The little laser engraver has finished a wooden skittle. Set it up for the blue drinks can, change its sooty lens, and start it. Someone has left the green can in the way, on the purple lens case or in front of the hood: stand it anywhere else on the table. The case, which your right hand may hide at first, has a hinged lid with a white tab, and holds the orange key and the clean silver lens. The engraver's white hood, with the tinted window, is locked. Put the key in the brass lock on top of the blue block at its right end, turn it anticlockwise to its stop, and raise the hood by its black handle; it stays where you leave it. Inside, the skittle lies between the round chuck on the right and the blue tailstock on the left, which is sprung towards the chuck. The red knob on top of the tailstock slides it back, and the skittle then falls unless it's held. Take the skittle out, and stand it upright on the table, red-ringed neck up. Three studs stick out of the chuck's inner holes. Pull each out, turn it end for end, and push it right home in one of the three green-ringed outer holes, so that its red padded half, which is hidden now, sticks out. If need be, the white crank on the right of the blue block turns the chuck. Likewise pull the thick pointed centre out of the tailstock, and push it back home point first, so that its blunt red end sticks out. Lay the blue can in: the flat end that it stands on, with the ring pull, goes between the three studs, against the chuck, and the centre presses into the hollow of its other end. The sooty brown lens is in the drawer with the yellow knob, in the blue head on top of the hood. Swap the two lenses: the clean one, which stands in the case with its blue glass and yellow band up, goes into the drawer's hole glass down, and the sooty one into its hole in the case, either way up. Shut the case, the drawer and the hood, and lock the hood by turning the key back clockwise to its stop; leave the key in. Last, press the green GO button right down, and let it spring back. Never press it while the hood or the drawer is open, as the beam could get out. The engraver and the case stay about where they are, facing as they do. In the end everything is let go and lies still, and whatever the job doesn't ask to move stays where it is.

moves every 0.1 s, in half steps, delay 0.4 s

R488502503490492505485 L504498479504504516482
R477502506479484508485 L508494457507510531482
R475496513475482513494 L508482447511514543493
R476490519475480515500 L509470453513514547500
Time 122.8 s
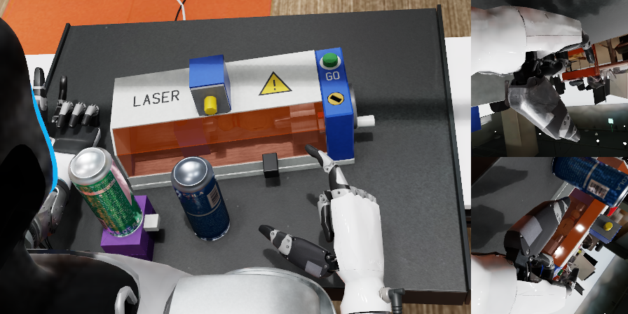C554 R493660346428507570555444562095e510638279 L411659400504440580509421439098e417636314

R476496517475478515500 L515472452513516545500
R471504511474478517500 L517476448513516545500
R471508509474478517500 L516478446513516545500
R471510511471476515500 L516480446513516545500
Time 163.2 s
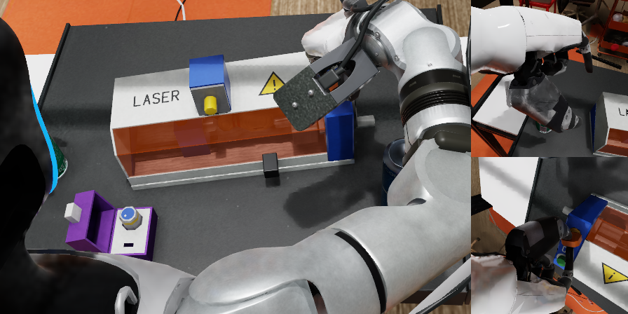C554 R509656378500600504446497584009e524607311 L414631371561579510487522403070e383621301

R498498504
R496498504
R496498504
R496498504502500502515
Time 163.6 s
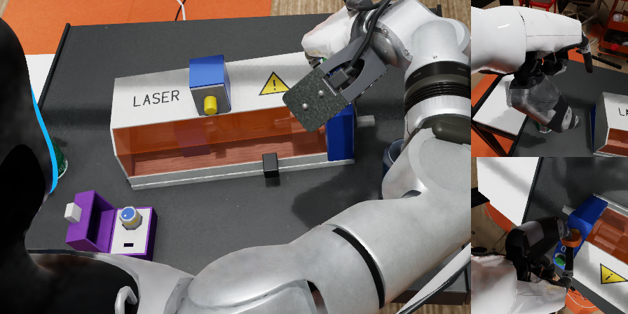C554 R509656378500600504445497584009e524606312 L414631371561579510487522403070e383621301

R496498504502500502515
R496498504502500502511
R496494504
R501492506
R500492504
R500494504
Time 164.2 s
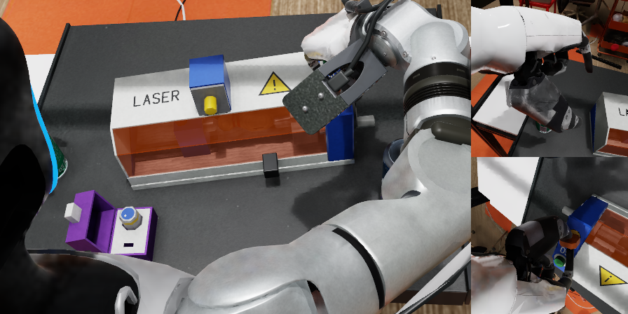C554 R509657378501600504445497583014e524607312 L414631371561579510487522403070e383621301

R498494504
R494474497
R487456491504500500500
R461464474512496497500
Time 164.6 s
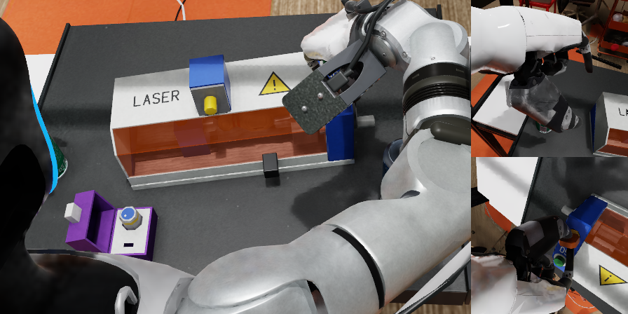C554 R509657378500600504445496584014e524607311 L414631371561579510487522403070e383621301

R443486460517494494500
R440492462519492494500
R436490467525492493500
R442498466527494491500
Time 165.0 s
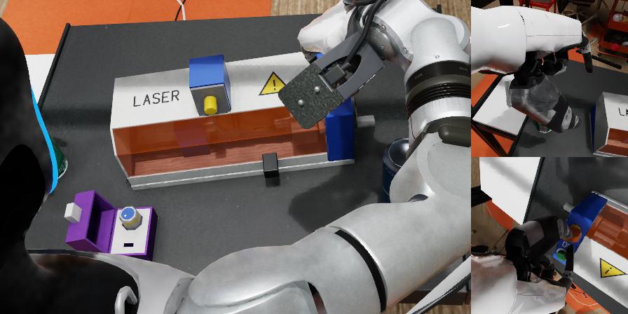C554 R507652377501600507445495583014e526607308 L414631371561579510487522403070e383621301

R437504458529494491500
R460492480523496494500
R462500480527496493500
R454516469529492491500
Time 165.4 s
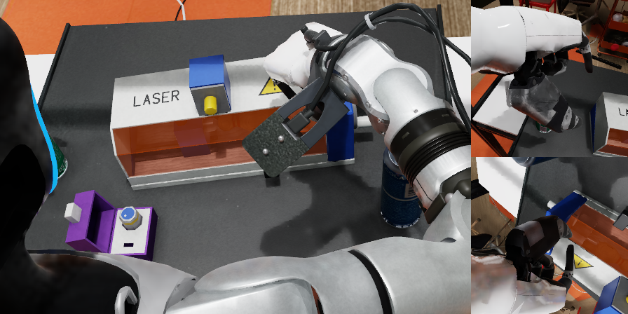C554 R495654368503599516441488580014e530611299 L414631371561579510487522403070e383621301

R450524463529492491500
R448524467537490490500
R450534465541488488500
R465524474531490489500
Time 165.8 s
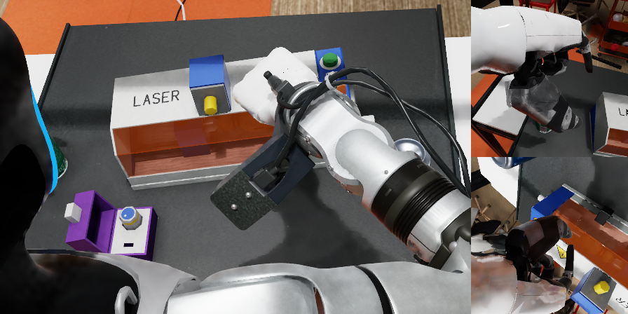C554 R488656362505595530438480576014e530616293 L414631371561579510487522403070e383621301

R472520481533488490500
R472530479537484492500
R482544480539480490500
R491542489541476488500
